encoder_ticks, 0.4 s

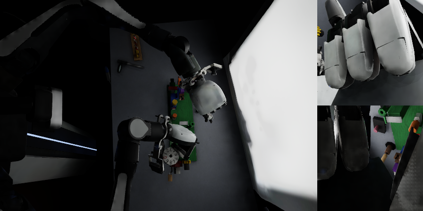R joints -2 -84 50 -53 -81 -25, 405 -117 195, -21 -28 -94, -95 -15 26, 58, tips 31 114 71, 34 30 78, 22 72 5, 35 72 -11, 50 70 -24. L joints -3 -77 84 -42 33 137, 542 54 233, -21 -12 -97, 41 -91 2, 92, tips 28 -133 75, 33 -13 79, 19 -71 12, 34 -70 -2, 41 -78 -26. Camera 358 -130 866, 3 29 -96, 99 -11 0
2027,1091,2615,1450,1130,1763,58,31,114,71,34,30,78,22,72,5,35,72,-11,50,70,-24,2019,1169,2998,1571,2418,3605,92,28,-133,75,33,-13,79,19,-71,12,34,-70,-2,41,-78,-26

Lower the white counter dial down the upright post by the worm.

2016,998,2701,1279,989,1901,14,31,114,71,34,30,78,22,72,5,35,72,-11,50,70,-24,2019,1169,2998,1571,2418,3605,94,28,-132,75,33,-13,79,19,-71,12,34,-70,-2,41,-78,-26
